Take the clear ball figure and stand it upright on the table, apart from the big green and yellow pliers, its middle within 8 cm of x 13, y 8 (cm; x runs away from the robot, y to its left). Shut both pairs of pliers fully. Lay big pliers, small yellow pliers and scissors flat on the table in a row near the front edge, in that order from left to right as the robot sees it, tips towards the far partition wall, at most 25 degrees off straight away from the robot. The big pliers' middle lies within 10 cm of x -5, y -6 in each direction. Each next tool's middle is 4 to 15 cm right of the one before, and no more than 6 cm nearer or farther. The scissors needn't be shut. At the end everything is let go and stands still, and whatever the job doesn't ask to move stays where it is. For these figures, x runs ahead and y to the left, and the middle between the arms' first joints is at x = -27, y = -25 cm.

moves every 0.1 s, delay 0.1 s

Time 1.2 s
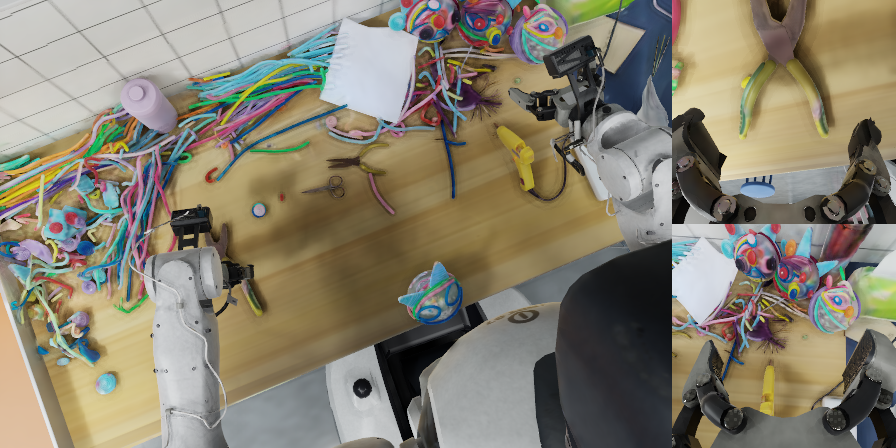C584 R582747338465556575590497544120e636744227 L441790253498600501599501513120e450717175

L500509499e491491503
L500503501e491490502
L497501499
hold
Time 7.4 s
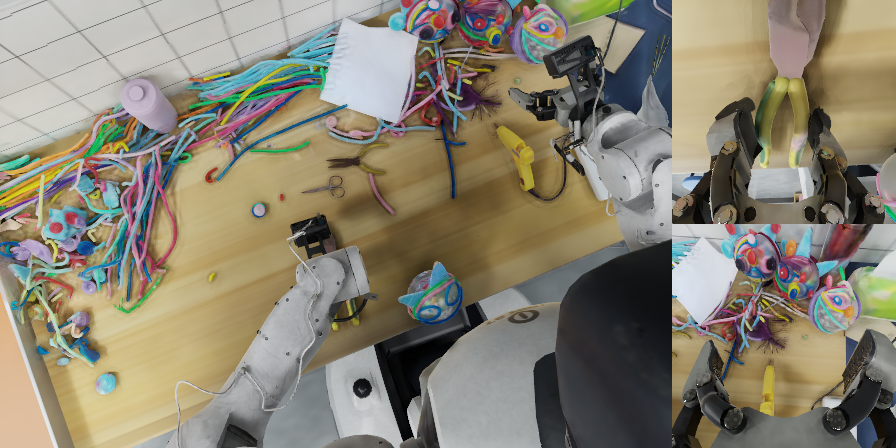C584 R582747338465556575590497544120e636744227 L497799251500600499595501530047e453722187

hold
hold
hold
L501500500500499500520
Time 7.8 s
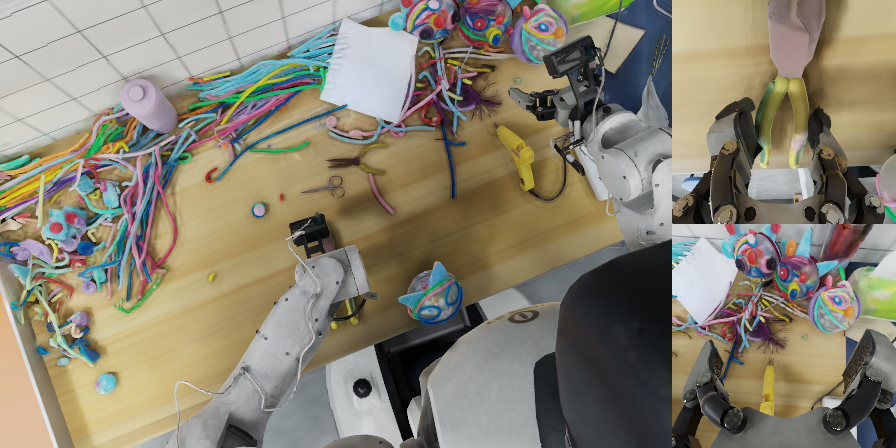C584 R582747338465556575590497544120e636744227 L496799251499600499595501530047e453722187

L500500500500499500520
L501500500500500500517
hold
hold
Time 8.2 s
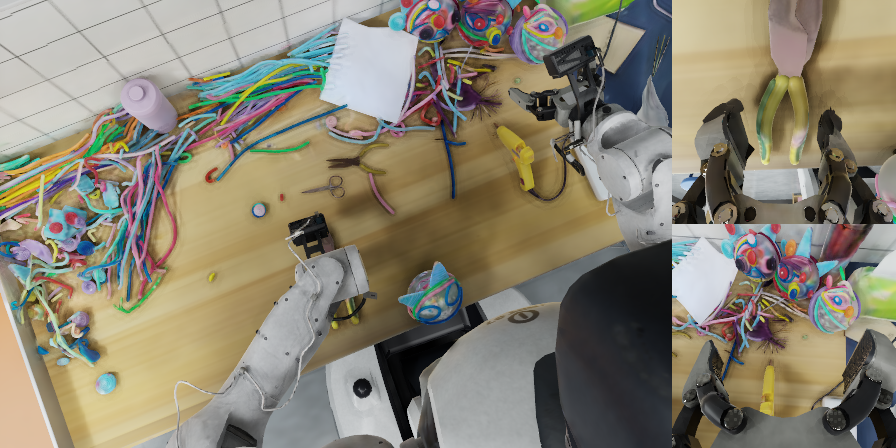C584 R582747338465556575590497544120e636744227 L496799251499600499595501531065e453722187

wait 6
L499497500
L499494500
L499479501
L499466501500501500500
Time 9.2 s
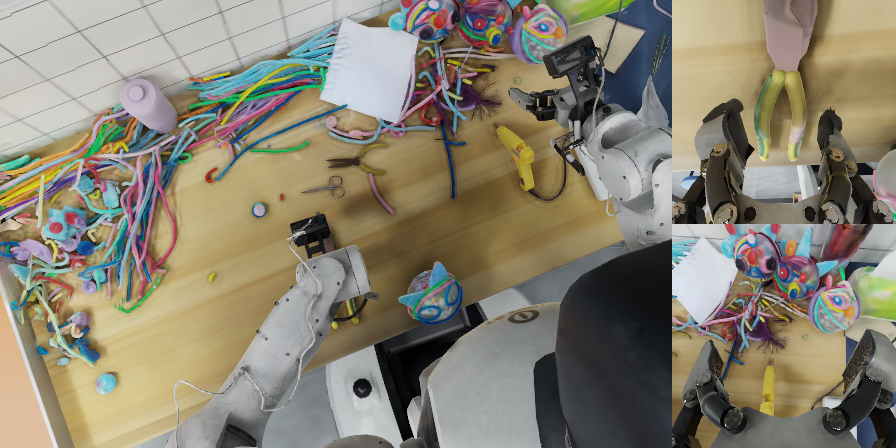C584 R582747338465556575590497544120e636744227 L497796251500600498595501531066e452720189

L504452504500509499500
L509444504499517498500e468456537
L514447508497526497540
L516454512497532497540
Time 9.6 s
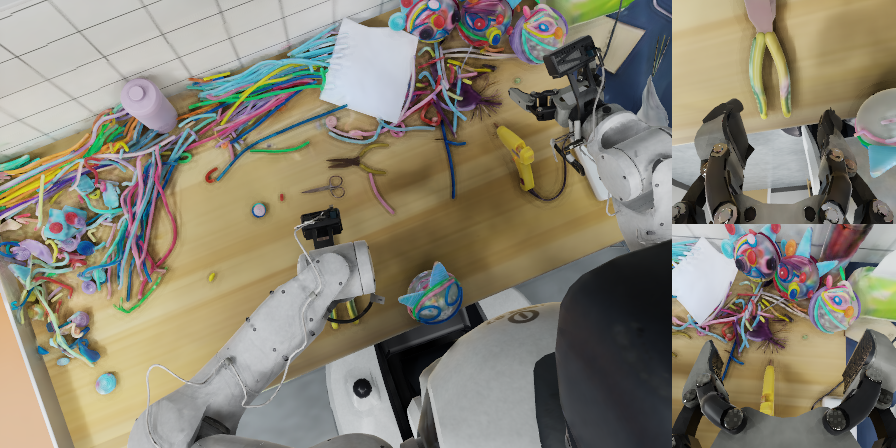C584 R582747338465556575590497544120e636744227 L501778250504600494599497514072e444709198

L519467514496534497540
L521478514495535498522
L520487513493534499510e515467558
L520491512493534500500
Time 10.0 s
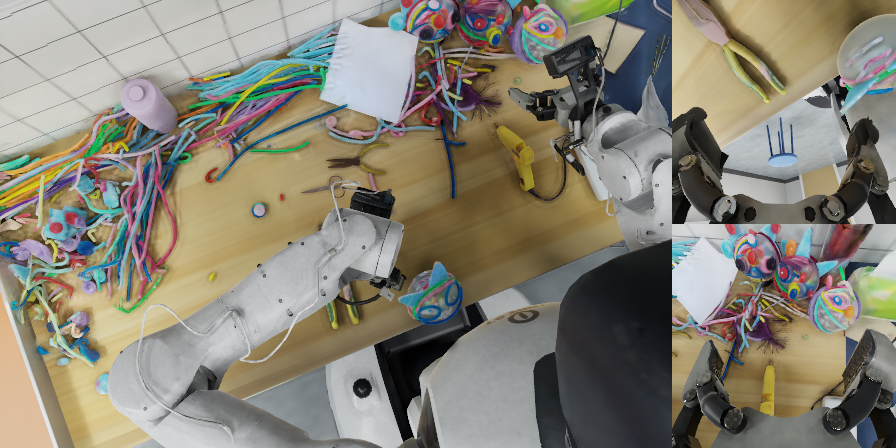C584 R582747338465556575590497544120e636744227 L511766253504598483593490465118e444695221

L520494511493534501500
L522496506492533502500e535470551
L521498504493533503500
L520499502494533504500
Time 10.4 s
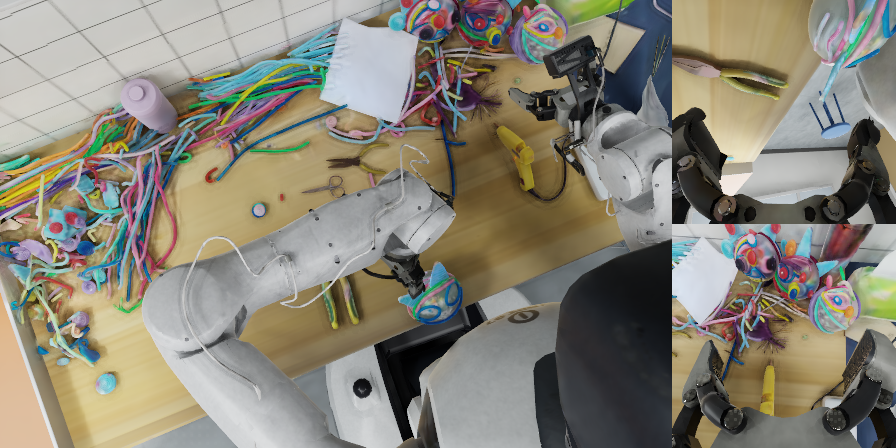C584 R582747338465556575590497544120e636744227 L520763256492596472565484426119e456684242

L521500497493533505500e551473538
L521501495494533506500e556473533
L520504494495533507500
L521506491495533507500
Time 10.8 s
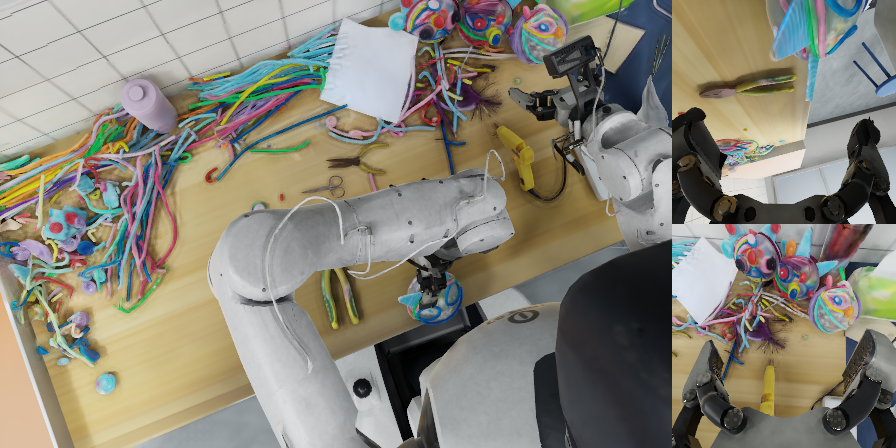C584 R582747338465556575590497544120e636744227 L529764254472592472524478405119e478675256

L522509489496533507500e566487514
L522510490497533508500e568488508
L520511494498530508500
L519511495499527507500
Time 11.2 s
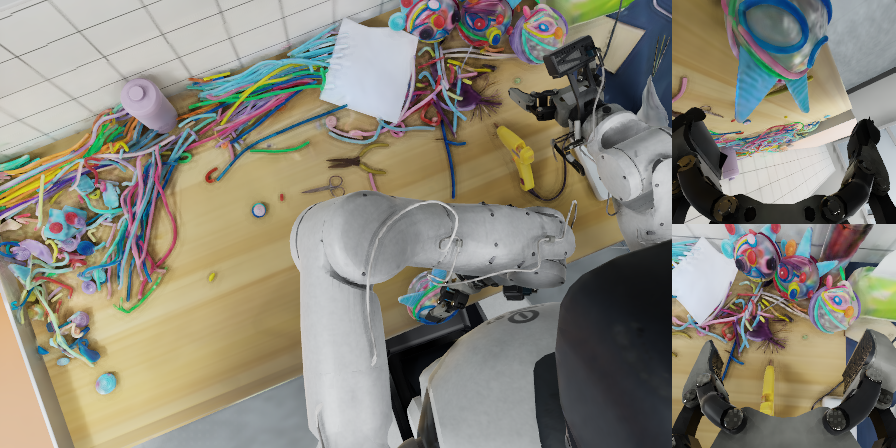C584 R582747338465556575590497544120e636744227 L538767250452586485480473406119e503671261

L513510496500517504500e541495495
L507507497500509502500e527492496
L500502503501504502500
hold
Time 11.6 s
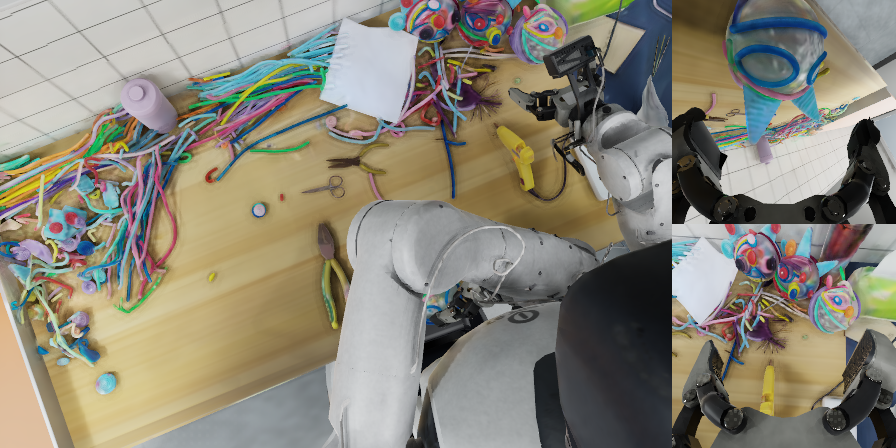C584 R582747338465556575590497544120e636744227 L543771248445583497461471412119e517670260

hold
hold
L501502501500498500500
L501504501500497500500
L499514497
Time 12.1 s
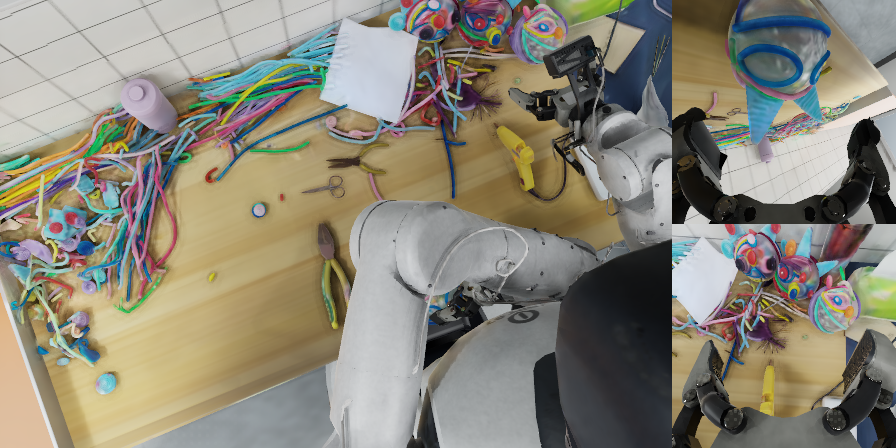C584 R582747338465556575590497544120e636744227 L543771249444583497462471412119e518671259

L498522493499498500500
L497531489
L496536488
L496533486
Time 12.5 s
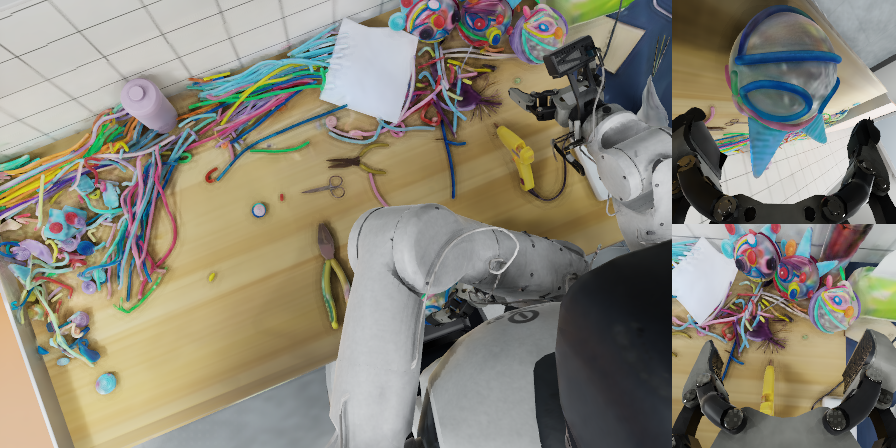C584 R582747338465556575590497544120e636744227 L542780247444583496464471411119e518678259

L497528488
L499518492
L500509495
L501504498500499499466
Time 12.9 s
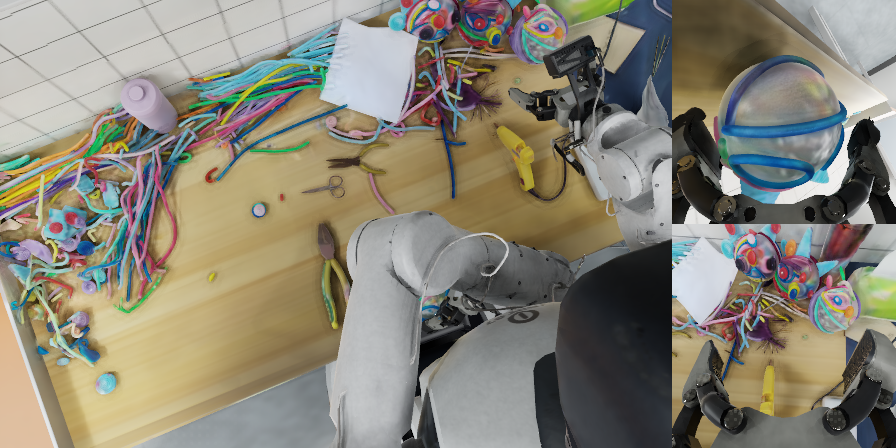C584 R582747338465556575590497544120e636744227 L540790244444583495464471411119e518687258

L501502498500499499466
L500501498500500500477
L500501498500500500480
L500501498500500500480
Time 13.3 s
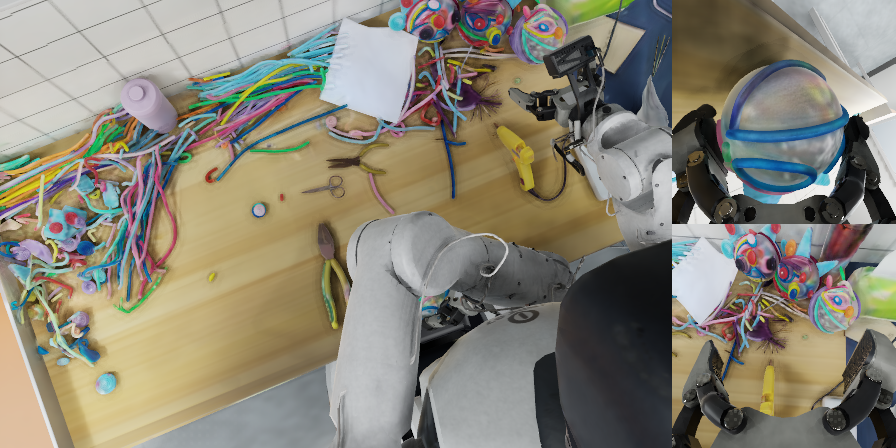C584 R582747338465556575590497544120e636744227 L541790244445583495464471411105e518687257

L500501499499500500480
hold
hold
hold
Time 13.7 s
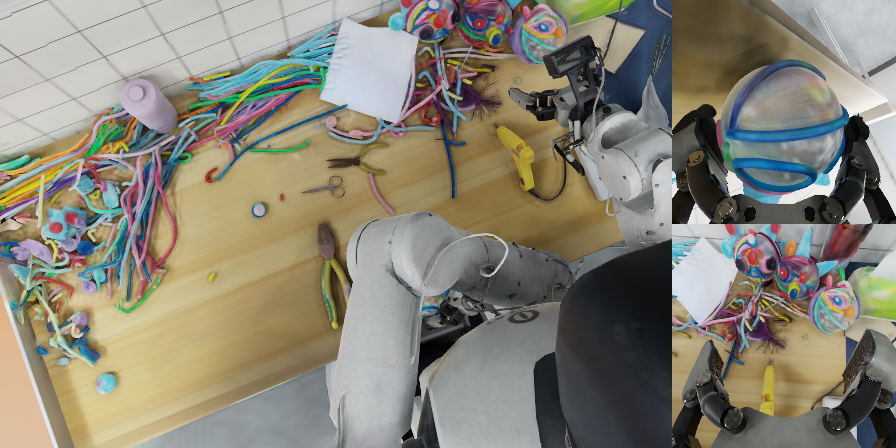C584 R582747338465556575590497544120e636744227 L541790244444583495464471411105e518687257

hold
L500496498
L500492499
L492482502500498500490
L484476505501496500490
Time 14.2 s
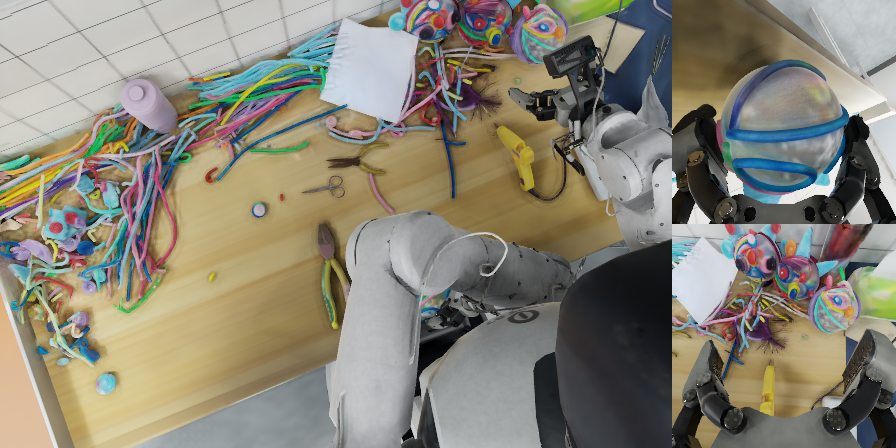C584 R582747338465556575590497544120e636744227 L540788243445583494464470411105e516685258

L464482511501491500490
L448491515500488500490e460471507
L436496518501485501490e455470503
L433496519501485501490
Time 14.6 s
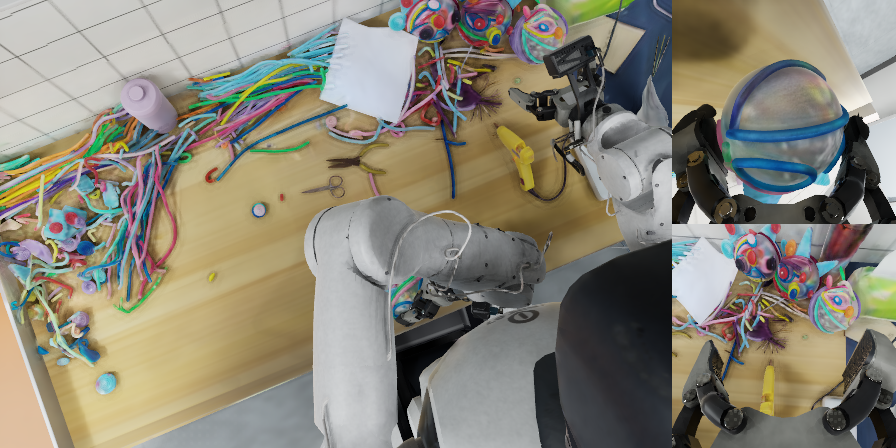C584 R582747338465556575590497544120e636744227 L525783247447583487477470407105e502677260

L432497519500485501490
L433497518500485501490
L433498518501484501490e459481489
L433498519501484501490e461483486
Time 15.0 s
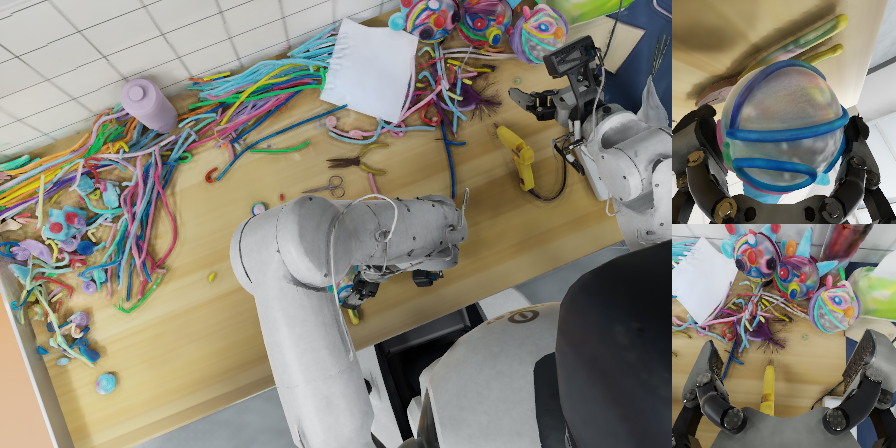C584 R582747338465556575590497544120e636744227 L498782254450583476497470405105e483669258

L431497520501484501490
L433498519501484501490
L433498519501484501490
L434498519501484501490
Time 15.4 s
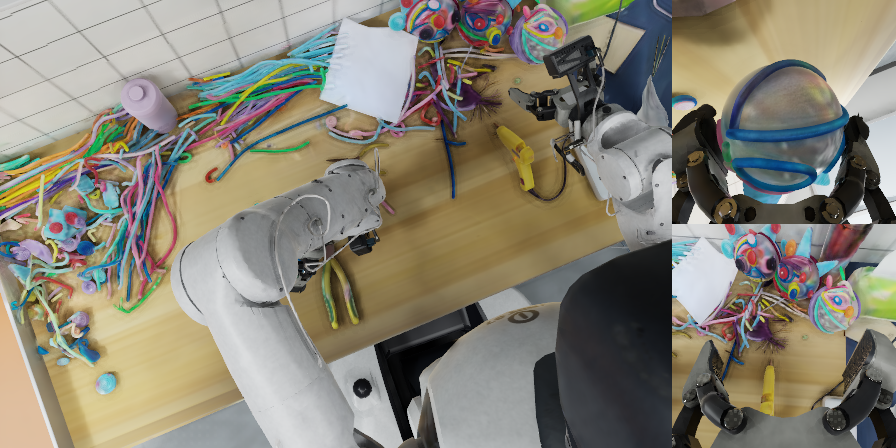C584 R582747338465556575590497544120e636744227 L471782261456583465517470406105e469666252

L443503516502486501490e476512485
L455510512501489501490e483519489
L476517505500494500490
L490520503
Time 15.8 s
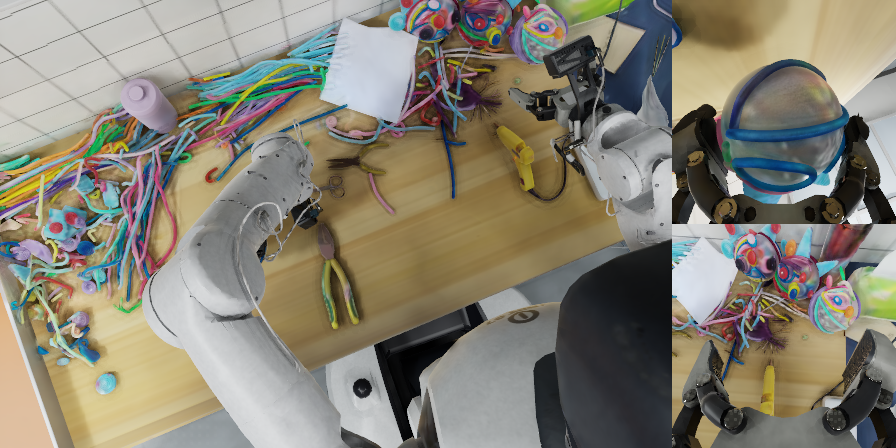C584 R582747338465556575590497544120e636744227 L450784267461583459533471410105e461670248

L500516500
L502509501
L501503502
L501501502
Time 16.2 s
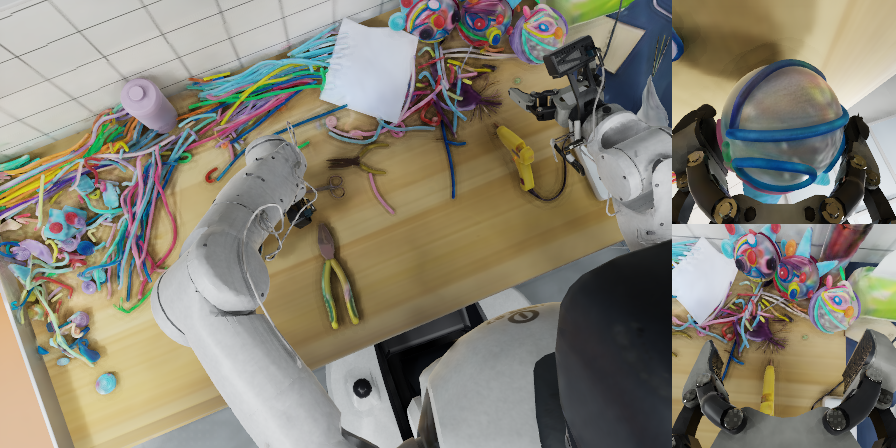C584 R582747338465556575590497544120e636744227 L449789267462583459534471411105e461675248

hold
hold
hold
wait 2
L500500500500499500516
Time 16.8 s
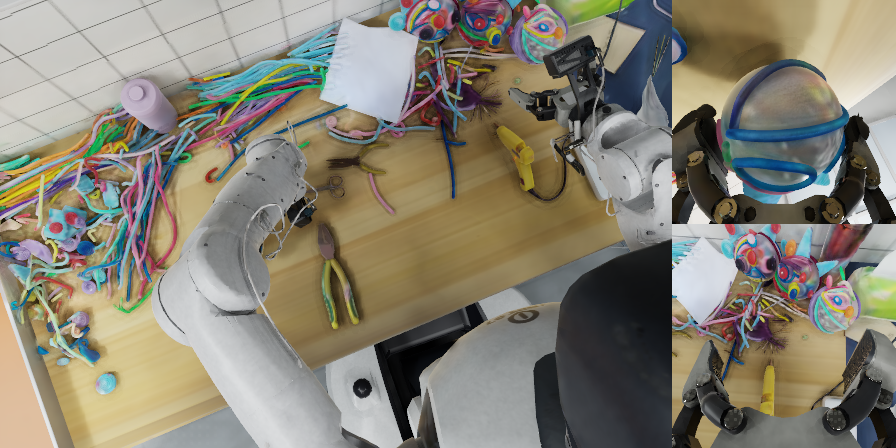C584 R582747338465556575590497544120e636744227 L449790267462583459534471411105e461675248

L500500500500499500516
L500500500500500500513
hold
hold
